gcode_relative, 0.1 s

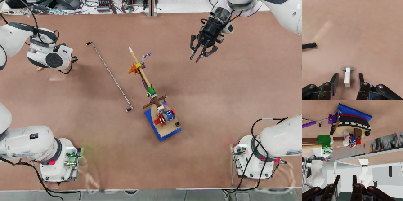R 367 -181 347, -75 52 -41, -57 -82 0, 22. L 557 554 26, 49 24 -84, 45 -89 1, 37. Camera -85 18 1042, 34 0 -94, -1 -100 -1

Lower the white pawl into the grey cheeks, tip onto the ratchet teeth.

T1 G91 G1 X-0.4 Y-0.6 Z-0.9 A-0.1 B0.0 C0.2 S21.1
T2 G91 G1 X-0.3 Y0.2 Z0.2 A0.0 B0.0 C0.0 S36.6
